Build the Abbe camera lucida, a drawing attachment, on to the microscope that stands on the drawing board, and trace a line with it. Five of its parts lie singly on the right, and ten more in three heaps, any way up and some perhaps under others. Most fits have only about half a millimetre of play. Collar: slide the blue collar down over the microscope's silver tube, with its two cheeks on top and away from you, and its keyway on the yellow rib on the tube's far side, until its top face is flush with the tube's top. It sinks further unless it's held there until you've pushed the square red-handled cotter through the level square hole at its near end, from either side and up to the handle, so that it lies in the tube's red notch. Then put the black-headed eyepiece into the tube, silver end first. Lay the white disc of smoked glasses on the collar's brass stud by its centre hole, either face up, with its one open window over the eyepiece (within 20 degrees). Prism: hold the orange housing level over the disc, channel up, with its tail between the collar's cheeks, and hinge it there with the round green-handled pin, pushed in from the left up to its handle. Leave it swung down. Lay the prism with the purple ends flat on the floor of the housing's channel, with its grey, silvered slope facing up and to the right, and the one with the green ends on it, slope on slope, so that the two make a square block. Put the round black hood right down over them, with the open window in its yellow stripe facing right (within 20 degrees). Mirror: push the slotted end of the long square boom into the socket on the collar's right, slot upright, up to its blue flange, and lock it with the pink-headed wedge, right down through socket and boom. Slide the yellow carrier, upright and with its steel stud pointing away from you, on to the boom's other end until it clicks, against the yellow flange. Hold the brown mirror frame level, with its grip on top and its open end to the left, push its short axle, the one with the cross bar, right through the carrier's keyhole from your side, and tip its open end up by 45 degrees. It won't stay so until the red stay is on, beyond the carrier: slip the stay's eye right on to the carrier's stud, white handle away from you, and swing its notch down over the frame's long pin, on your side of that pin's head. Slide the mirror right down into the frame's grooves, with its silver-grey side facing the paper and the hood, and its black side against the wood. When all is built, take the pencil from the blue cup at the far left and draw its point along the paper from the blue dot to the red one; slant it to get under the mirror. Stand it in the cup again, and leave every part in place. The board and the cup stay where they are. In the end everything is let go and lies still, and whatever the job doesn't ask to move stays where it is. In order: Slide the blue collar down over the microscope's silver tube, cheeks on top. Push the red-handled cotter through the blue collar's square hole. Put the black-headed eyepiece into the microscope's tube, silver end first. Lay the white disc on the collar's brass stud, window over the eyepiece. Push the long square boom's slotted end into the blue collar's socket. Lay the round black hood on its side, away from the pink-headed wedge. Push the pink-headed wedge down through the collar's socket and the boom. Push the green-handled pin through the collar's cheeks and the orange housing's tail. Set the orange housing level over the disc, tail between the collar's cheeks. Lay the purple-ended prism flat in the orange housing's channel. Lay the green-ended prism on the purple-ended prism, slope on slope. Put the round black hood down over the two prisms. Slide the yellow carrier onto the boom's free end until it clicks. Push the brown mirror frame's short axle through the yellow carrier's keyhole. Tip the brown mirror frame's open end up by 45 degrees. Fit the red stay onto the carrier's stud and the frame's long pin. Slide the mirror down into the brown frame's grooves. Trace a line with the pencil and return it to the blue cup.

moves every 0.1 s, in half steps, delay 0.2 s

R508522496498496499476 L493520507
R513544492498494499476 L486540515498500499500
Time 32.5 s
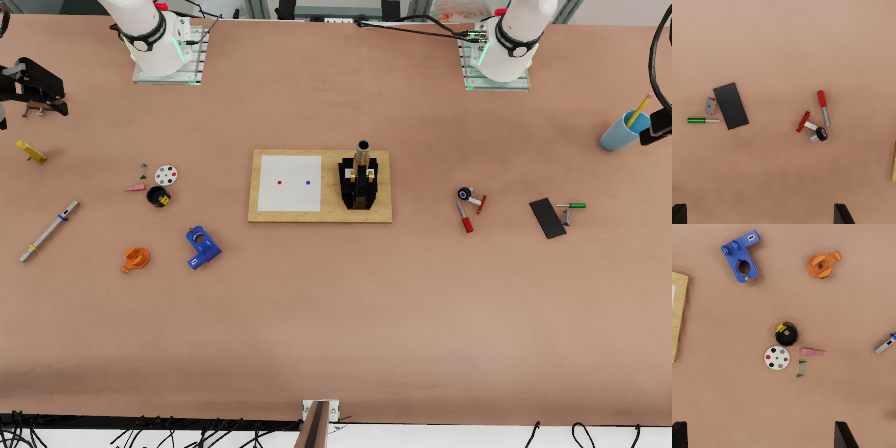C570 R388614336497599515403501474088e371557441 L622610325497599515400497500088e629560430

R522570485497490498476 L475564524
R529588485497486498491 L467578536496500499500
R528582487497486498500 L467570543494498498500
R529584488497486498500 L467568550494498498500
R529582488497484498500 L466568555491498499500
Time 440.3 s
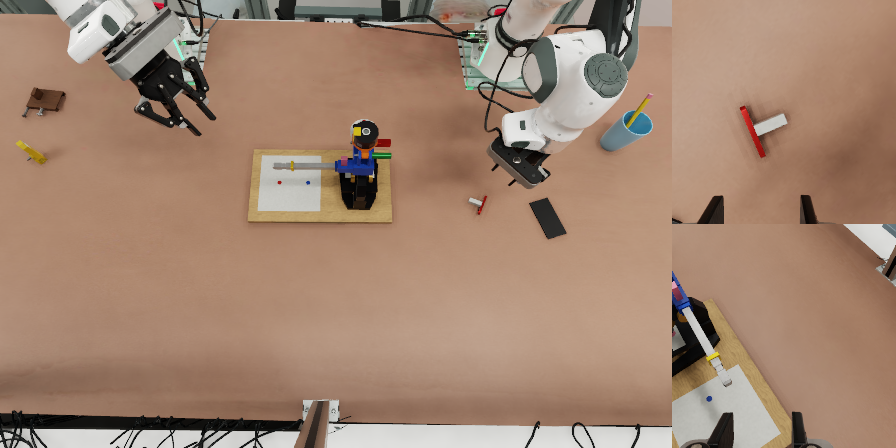C570 R440639349549580465444499417039e358554473 L605697354499600500435499576051e599561450

R416496519e469514554
R406498519497500498500
R425496515
R423496519
R419498521
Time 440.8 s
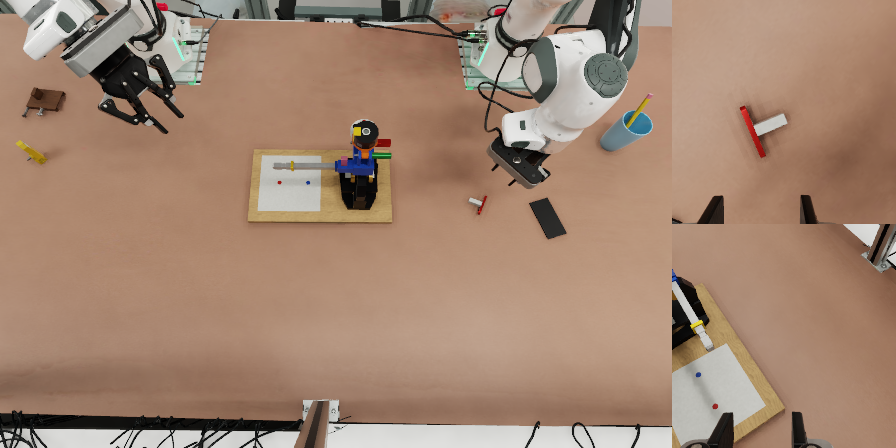C570 R425639350549580465443499418039e353556480 L605697354499600500435499576051e599561450

R412500521
R426500518498500499500
R433500518
R441500516
R444502516
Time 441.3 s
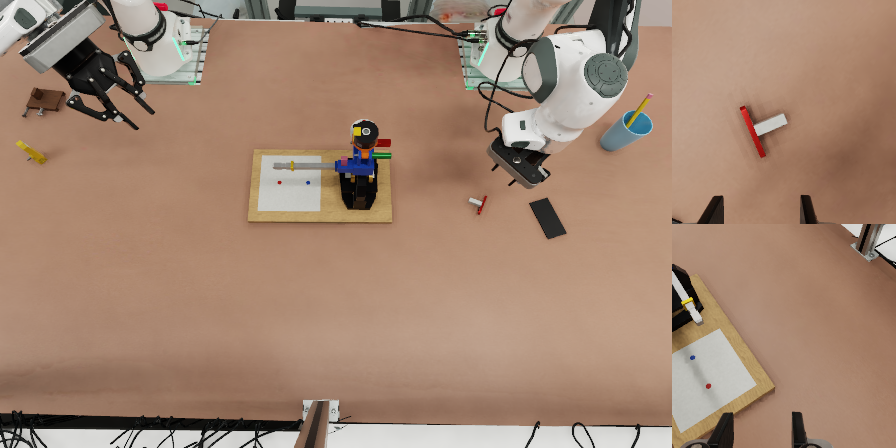C570 R412639353550579465442500418039e350558487 L605697354499600500435499576051e599561450

R448504514
R453504512495500504500
R459502511
R463502512
R466502511
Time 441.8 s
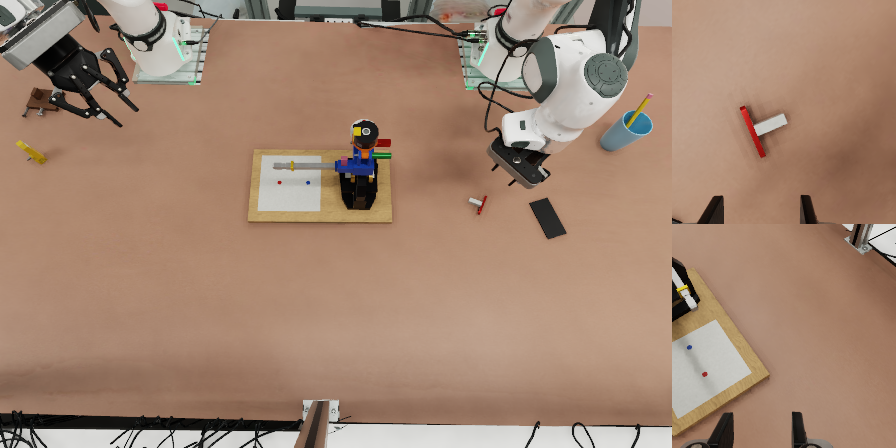C570 R405639354550579464442501419039e348560491 L605697354499600500435499576051e599561450

R465502510
R465502510
R470502509
R477500509
R483500508
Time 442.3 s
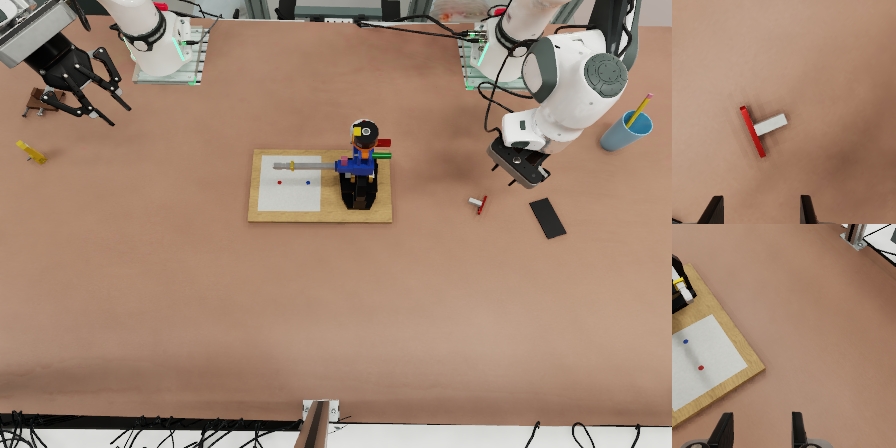C570 R401639355550579464441500419039e348561493 L605697354499600500435499576051e599561450

R484500506
R484502506
R484502506
R487500506
R492498504
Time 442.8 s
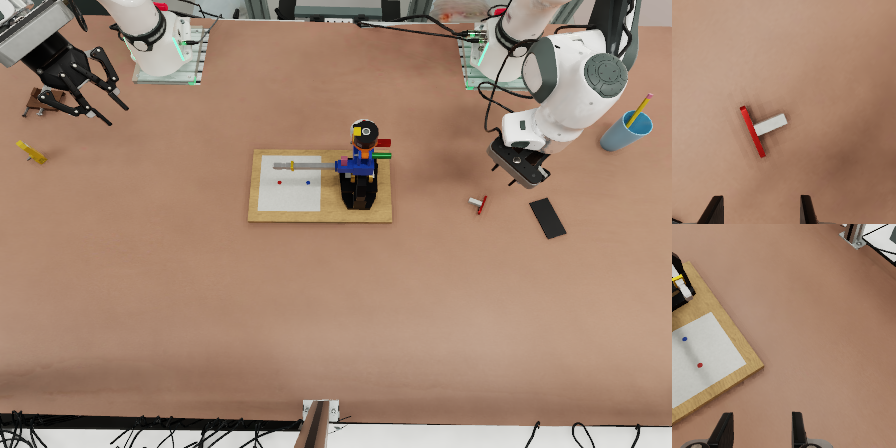C570 R400639355549579464442499419039e348561493 L605697354499600500435499576051e599561450

R496498502
hold
hold
hold
hold
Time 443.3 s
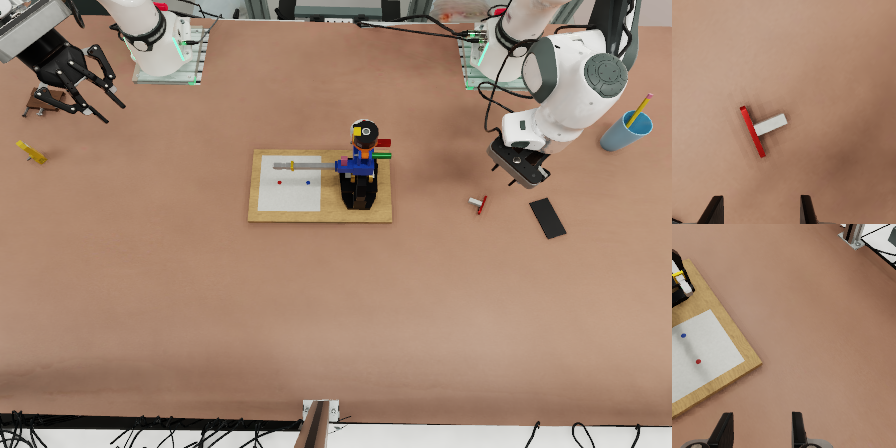C570 R398639356549579463442498418039e347562495 L605697354499600500435499576051e599561450

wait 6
R471504505
R441508509
R417510517501502498500
R433506518
R434502524
R435500529
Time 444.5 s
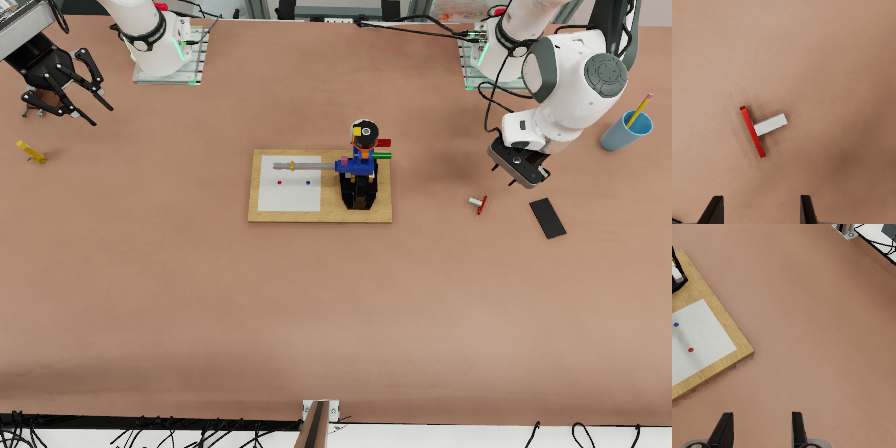C570 R390641356548579463441498419039e347562496 L605697354499600500435499576051e599561450

R424502532
R444500528
R441502528498500496500
R438504529
R427508531
